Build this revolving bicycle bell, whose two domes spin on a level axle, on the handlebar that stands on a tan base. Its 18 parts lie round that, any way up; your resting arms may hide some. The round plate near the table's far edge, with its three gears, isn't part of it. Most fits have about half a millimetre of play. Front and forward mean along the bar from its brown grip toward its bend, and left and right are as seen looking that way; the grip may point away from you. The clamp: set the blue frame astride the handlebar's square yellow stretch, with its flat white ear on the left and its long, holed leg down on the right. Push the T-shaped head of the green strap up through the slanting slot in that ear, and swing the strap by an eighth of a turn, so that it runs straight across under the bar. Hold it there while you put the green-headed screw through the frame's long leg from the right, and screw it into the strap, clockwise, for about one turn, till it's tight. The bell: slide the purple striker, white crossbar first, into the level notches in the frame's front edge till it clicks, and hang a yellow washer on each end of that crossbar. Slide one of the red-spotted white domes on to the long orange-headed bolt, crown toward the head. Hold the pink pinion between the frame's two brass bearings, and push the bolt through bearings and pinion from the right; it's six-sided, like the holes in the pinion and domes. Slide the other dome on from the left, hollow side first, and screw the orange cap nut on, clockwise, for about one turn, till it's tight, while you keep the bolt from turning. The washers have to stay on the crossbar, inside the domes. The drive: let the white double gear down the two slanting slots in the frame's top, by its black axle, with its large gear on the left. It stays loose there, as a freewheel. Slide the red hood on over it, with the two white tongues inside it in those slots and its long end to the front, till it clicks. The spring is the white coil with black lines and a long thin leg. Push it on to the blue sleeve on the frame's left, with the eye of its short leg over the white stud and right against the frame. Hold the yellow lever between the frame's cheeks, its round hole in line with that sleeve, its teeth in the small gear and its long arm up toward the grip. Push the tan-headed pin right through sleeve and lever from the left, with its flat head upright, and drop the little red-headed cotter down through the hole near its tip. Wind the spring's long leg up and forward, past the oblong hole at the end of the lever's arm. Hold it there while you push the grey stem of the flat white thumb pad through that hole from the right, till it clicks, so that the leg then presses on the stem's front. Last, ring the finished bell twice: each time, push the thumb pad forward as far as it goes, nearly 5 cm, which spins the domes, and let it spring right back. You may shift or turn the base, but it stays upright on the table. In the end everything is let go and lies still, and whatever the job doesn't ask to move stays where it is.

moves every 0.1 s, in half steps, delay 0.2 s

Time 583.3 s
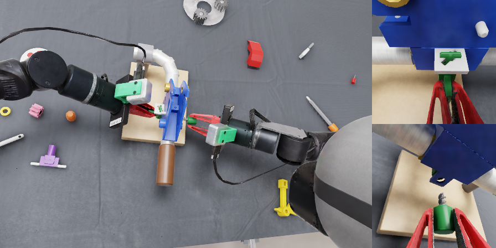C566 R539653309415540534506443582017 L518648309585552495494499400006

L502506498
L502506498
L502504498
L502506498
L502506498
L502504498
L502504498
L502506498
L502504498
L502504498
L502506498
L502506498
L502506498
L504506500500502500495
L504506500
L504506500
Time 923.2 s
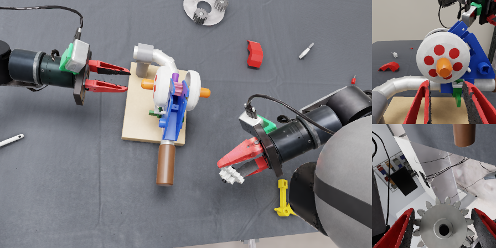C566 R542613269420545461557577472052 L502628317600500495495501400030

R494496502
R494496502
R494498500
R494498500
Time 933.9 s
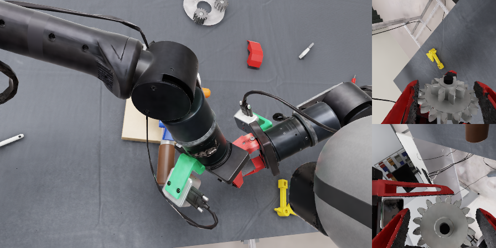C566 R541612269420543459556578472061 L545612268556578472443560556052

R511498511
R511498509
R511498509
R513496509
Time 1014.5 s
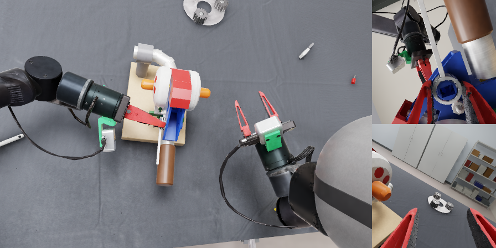C566 R561621311465499594584456530044 L521633298596509472502593537026

L504500498
L506500498
L504500500
L504500500
L504500498
L504500500
L504500500
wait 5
L500500500500500500514
L498500500500498500512
L496498500500498500509
L492500499
L486500503
L482498505
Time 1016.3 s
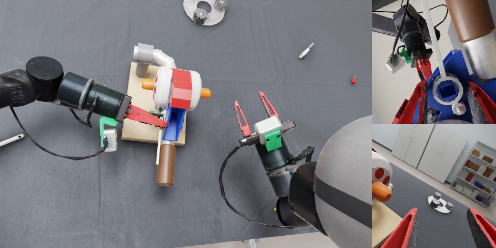C566 R561621311465499594584456530044 L522633298596509472502593537036

L475498506
L473496506
L473496508
L471496506
L469496508
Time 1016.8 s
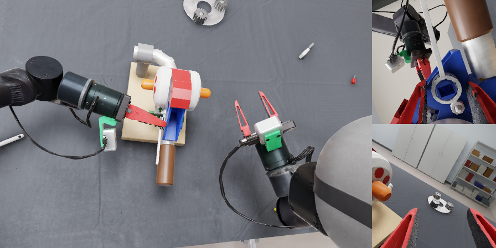C566 R561621311465499594584456530044 L521633298596509472502593537036

L469494508
L469494508
L469494508
L469494508
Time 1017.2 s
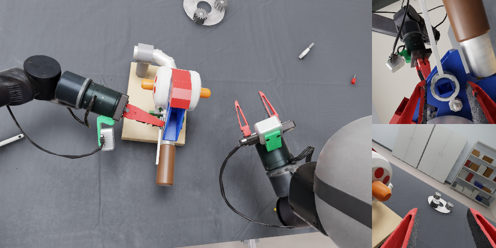C566 R561621311465499594584456530044 L520633298596508472503593536036

L471494508
L471494508
L469494508
L469494508
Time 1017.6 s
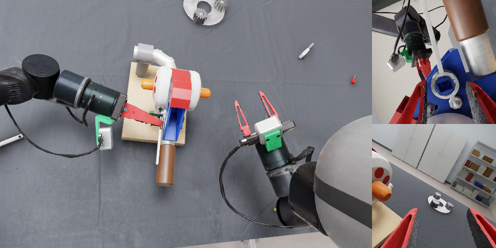C566 R561621311465499594584456530044 L520633298595508471503593536036

L469494508
L469494508
L469492508
L469492508
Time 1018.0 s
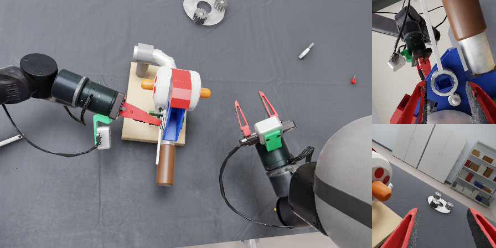C566 R561621311465499594584456530044 L519633299595508471503593536036

L469494508
L469494508
L469494508
L471494508
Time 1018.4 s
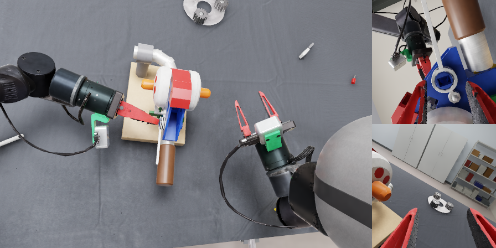C566 R561621311465499594584456530044 L518633299595508471503593536036

L473494506
L473492506
L475492506
L476494504
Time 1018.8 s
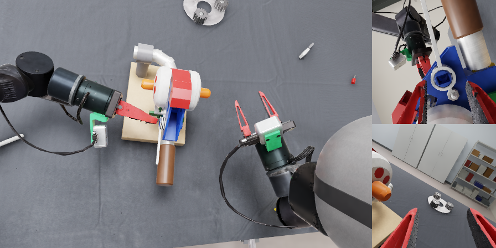C566 R561621311465499594584456530044 L517633299595508471503593536036

L482496505
L490498501
L494498502
hold
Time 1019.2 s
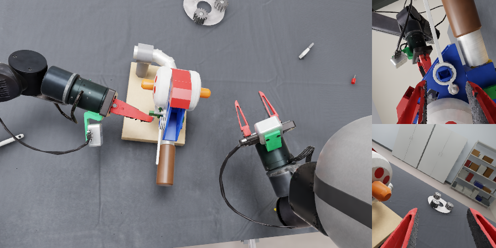C566 R561621311465499594584456530044 L514632300596509472502593537036

hold
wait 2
L492506499504500502500
L470524498515494509500
L438548497531486520500
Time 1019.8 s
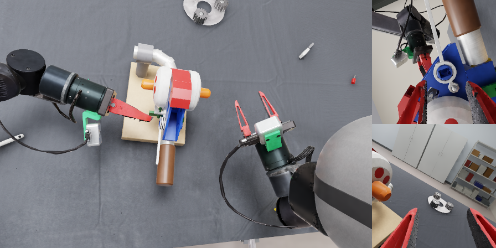C566 R561621311465499594584456530044 L514632300596509473502593537036

L400568493542482533500
L367578484551480542500
L341580476561480549500
L320570469564482555500
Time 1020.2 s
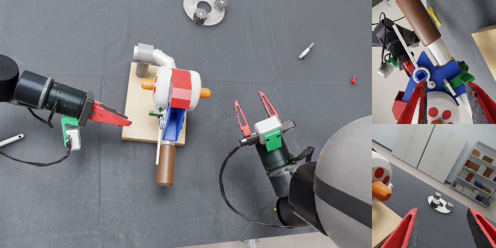C566 R561621311465499594584456530044 L497643300594533488481576563036

L306554462566486559500
L303532455566492563500
L311512448561498565500
L330492445555502564500
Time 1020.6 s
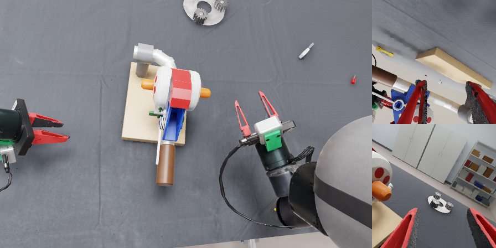C566 R561621311465499594584456530044 L462655295573565520455524586036

L354478445546506560500
L381470451536508551500
L413472461527506538500
L450482472516504523500
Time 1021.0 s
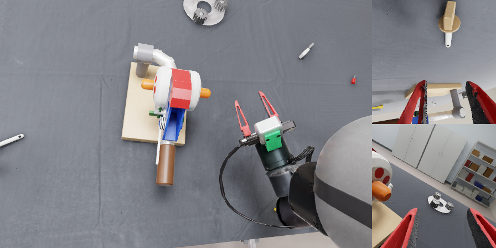C566 R561621311465499594584456530044 L432651286545578544460474588036

L481494485505502510500
L498500494
L504502498
L504502500
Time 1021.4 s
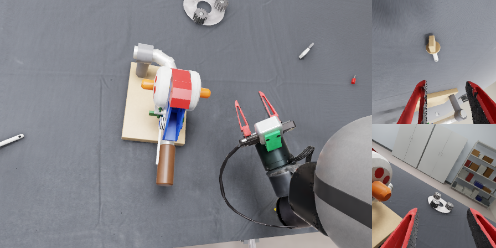C566 R561621311465499594584456530044 L425648283537579549465464586036

L504502500
L504502500
L504502498
hold
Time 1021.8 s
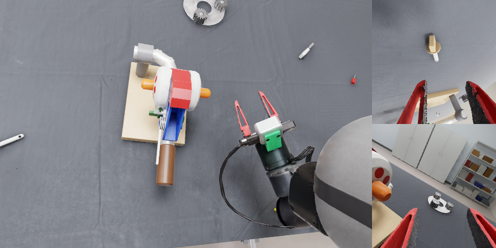C566 R561621311465499594584456530044 L425648283537579548465464586036

hold
hold
hold
L502512504498498498489
L501524508496496498489
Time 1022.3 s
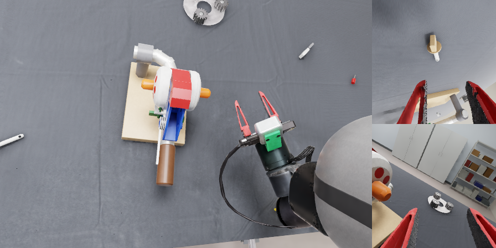C566 R561621311465499594584456530044 L426648283537579548465463586036

L505528508496496498494
L505530508496498500500
L503530508
L503528508496500500500
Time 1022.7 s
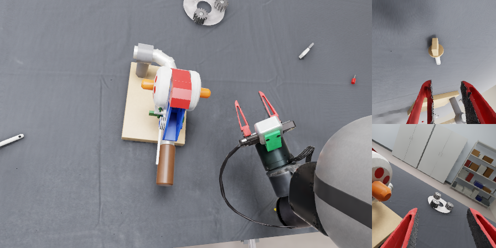C566 R561621311465499594584456530044 L427653284537580547463466586026

L503528508494498500500
L505528508
L506528506496498500500
L506526506
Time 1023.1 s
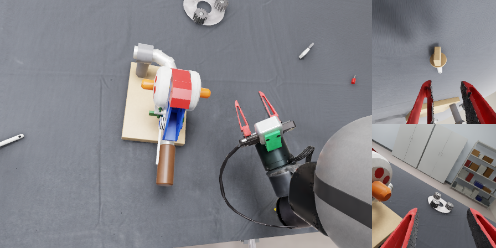C566 R561621311465499594584456530044 L427658285537581546462468587026

L503524508496498500500
L504522506
L504520506498500500500
L504518506496500498500
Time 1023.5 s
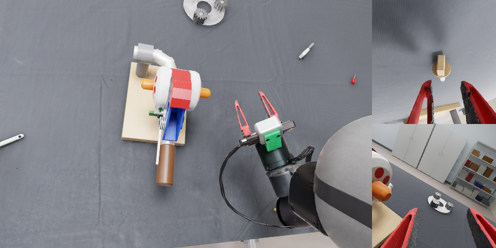C566 R561621311465499594584456530044 L428662287536582544460471587026

L504516506
L504514506
L504514502498498500500
L504512502
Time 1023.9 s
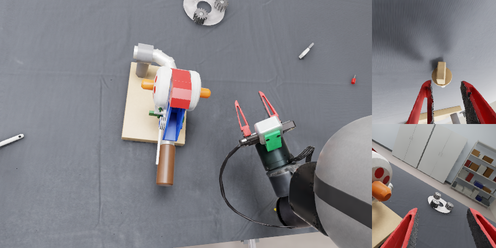C566 R561621311465499594584456530044 L429665288537582543460472587026

L504510504498498500500
L504510504
L502510504
L500508504
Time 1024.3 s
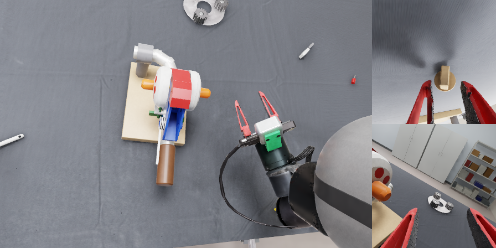C566 R561621311465499594584456530044 L430667288536583543459473587026

L500508504
L500508504
L502506504
L502506504
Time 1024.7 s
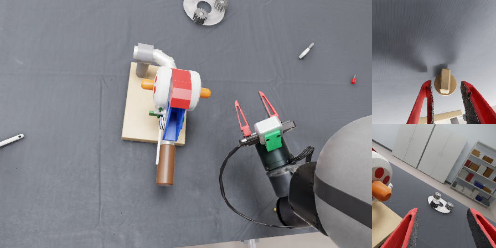C566 R561621311465499594584456530044 L430668289536583543459473587026

L500506504
L500506502
L500506502
L500506502
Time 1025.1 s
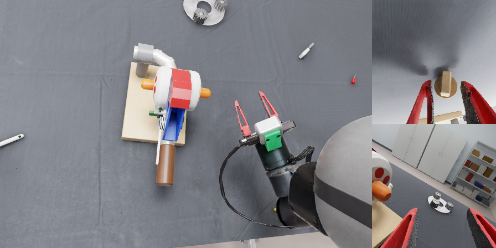C566 R561621311465499594584456530044 L430669289536583543459473587026

L502506504
L502506504
L500506504
L500506504
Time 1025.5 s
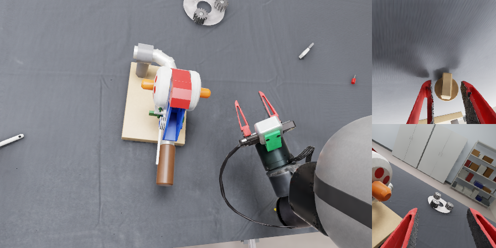C566 R561621311465499594584456530044 L431670289536583543459473587026

L500504502
hold
hold
hold
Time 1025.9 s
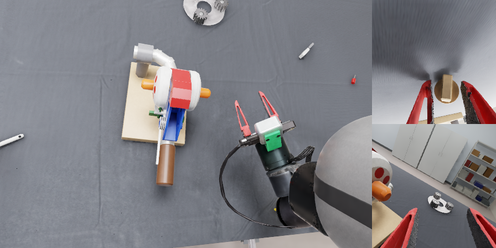C566 R561621311465499594584456530044 L431670290536583543459473587026

hold
L498502500500500500473
L498502500500500500473
L500500500500500500488
L500500500500500500492
L500500500500500500492
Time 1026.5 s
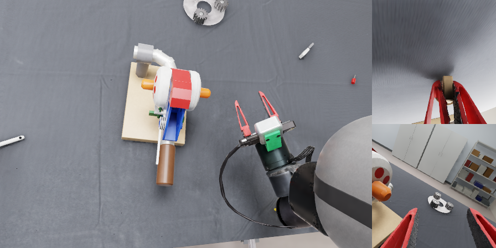C566 R561621311465499594584456530044 L431671290536583543458473587008

L502500500500500500492
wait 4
L500488500
L500476500
L500466502
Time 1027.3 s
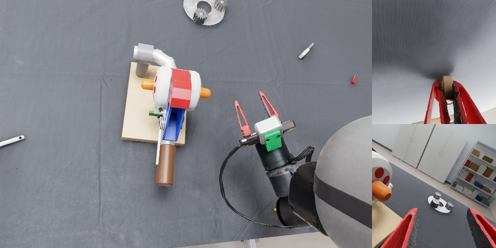C566 R561621311465499594584456530044 L431671290536583543458473587008

L494468502
L494468502
L496466502
L496468502
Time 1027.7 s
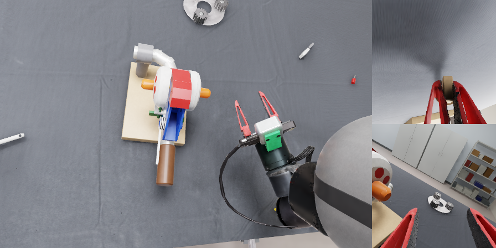C566 R561621311465499594584456530044 L431666290536583543459473587008

L494480502
L494490502
L498494502
L498494502
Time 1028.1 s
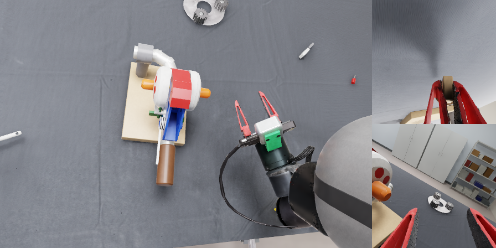C566 R561621311465499594584456530044 L431662290536583543459473587008

L498494502
L498494502
L498496500
hold
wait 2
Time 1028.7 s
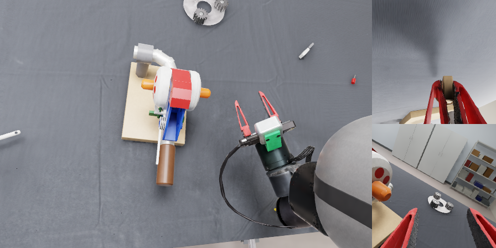C566 R561621311465499594584456530044 L431662290536583543459473587009

hold
L523496510498504496492
L582484532493512485492
L656462560490524473492
L723434573487538465492
L746408558484548469492
L734394533483554481492
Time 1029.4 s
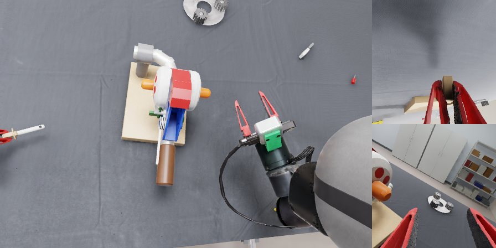C566 R561621311465499594584456530044 L454655297552580530467486593009

L698396507487554491492
L649412493490546497492
L591442489494530502492
L540474495498514502492
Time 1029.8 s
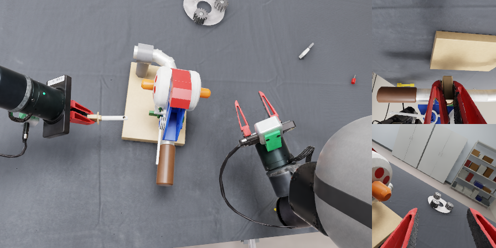C566 R561621311465499594584456530044 L493637300564577501499500600009

L512494497
L504500498
hold
hold
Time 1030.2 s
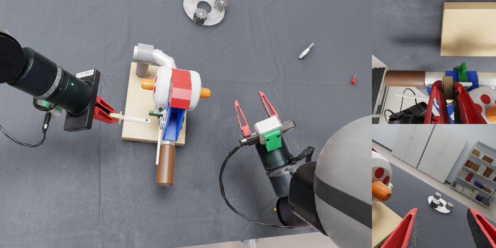C566 R561621311465499594584456530044 L497633299563578497505500600009

R500502500
R502510502494498500500
R504522502488496499500
R508532505484494499500
R514538507480492499500
R520546505474492498500
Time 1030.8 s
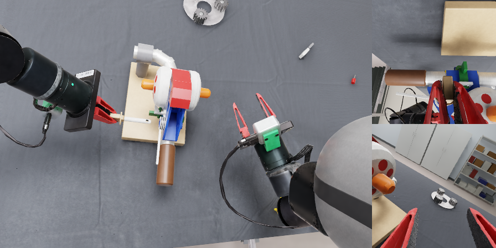C566 R561625311463506593583458536044 L497633299563578496505501600009

R528554504470494498500
R534560501466496497500
R540564497462498497500
R549564492458500497500
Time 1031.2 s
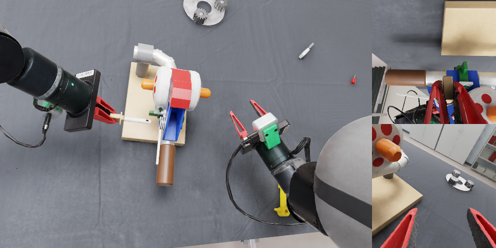C566 R565637311458527587581468549044 L497633299563578496505501600009

R557564486454502499500
R564560481452506498500
R572556475450510498500
R575550467450514500500
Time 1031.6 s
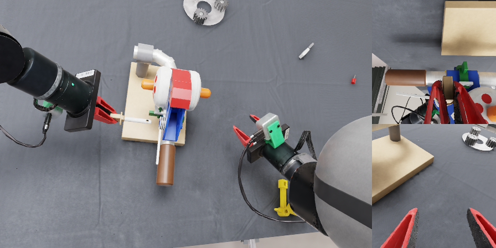C566 R573652306458555573581487557044 L497633299563577496505501600009

R579542462450518500500
R579534456448522500500
R578526452450526500500
R576516451452528500500
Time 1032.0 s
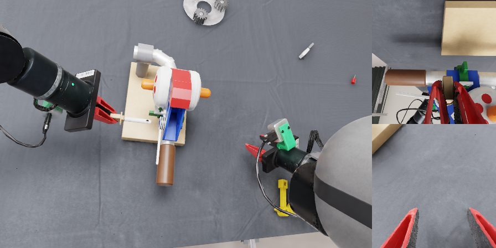C566 R586662296464579550587510548044 L497633299563577496505501600009

R570510447452528500500
R566500447456530501500
R558494448460532499500
R552490450462530499500
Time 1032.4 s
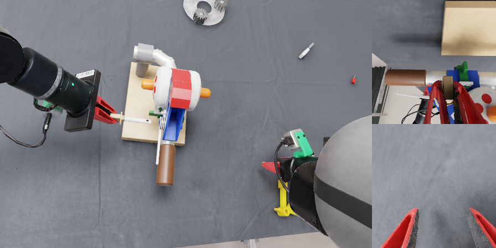C566 R599665284470592526594524523044 L497633299563577496505501600009

R541486455466528501500
R537484463470526500500
R530484468476522500500
R522484476482520501500
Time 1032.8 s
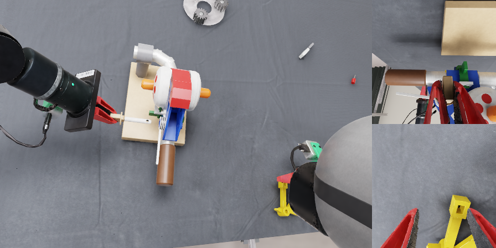C566 R606663273473596506596527497044 L497633299563577496505501600009

R517488481486514499500
R511492489492508499500
R504494498
hold
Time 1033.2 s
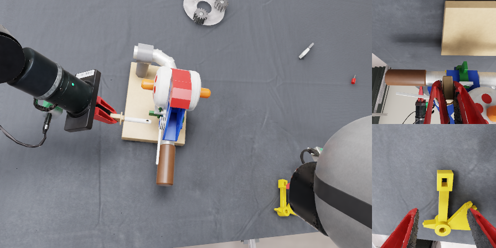C566 R609661269473596498595526485044 L497633299563577496505501600009

hold
hold
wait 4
R498510502492498501485
R496518504484494503485
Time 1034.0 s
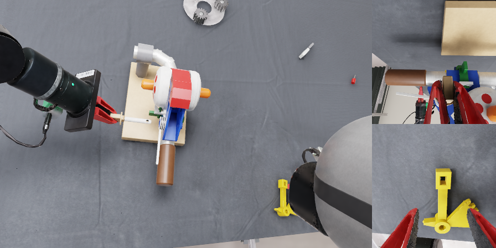C566 R610661269473596498595526484044 L497633299563577496505501600009

R497524512484494501492
R491522511486494503500
R489520507486494503500
R492518505486494503500
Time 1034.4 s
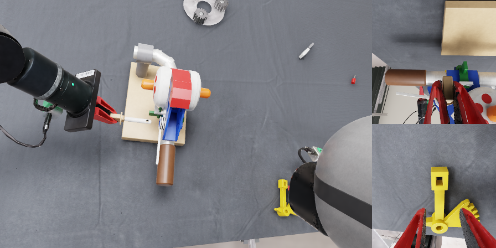C566 R610664269472595486595526484030 L497633299563577496505501600009

R492514505488494503500
R492514505492496501500
R492514503496496502500
R492512499496496502500
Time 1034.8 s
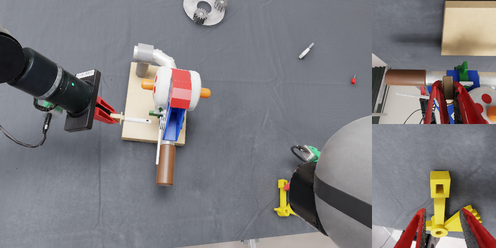C566 R609667269471593477595526484030 L497633299563577496505501600009

R494512496
R494512496494498502500
R494512496494496502500
R494512498
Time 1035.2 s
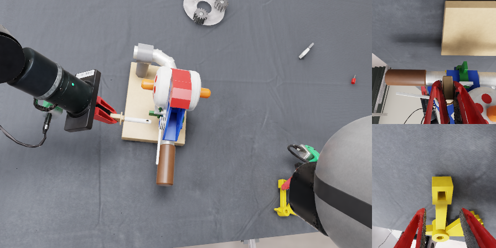C566 R609668269471592474595526485030 L497633299563577496505501600009

R494508498
R496508498
R496510498
R496510498
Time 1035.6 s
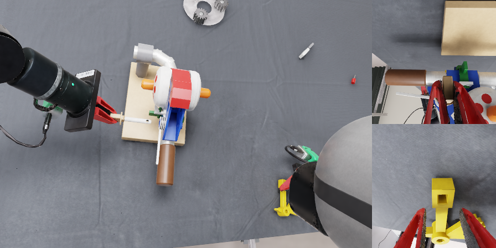C566 R608669269471592473595526485030 L497633299563577496505501600009

R494510500
R496510500
R494510500
R496510500
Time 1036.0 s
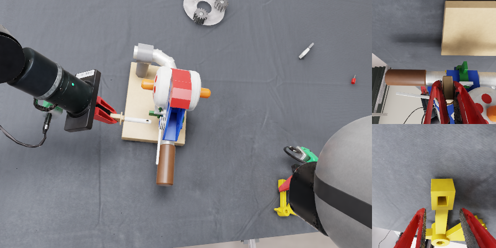C566 R608670268471591472595526485030 L497633299563577496505501600009

R496510500
R496510500
R496510500
R494510500
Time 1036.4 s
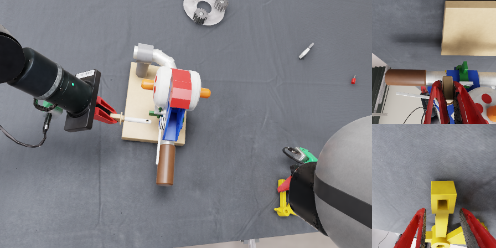C566 R608671268471591472595526485030 L497633299563577496505501600009

R496508500
R496506500
R498506502
R498506502
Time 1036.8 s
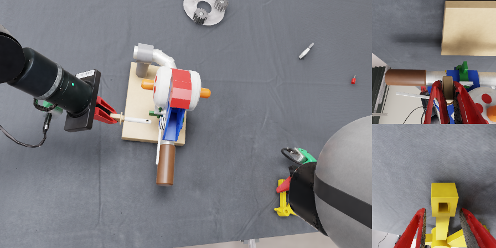C566 R607672268471591472595526485030 L497633299563577496505501600009

R498504502
hold
hold
hold
hold
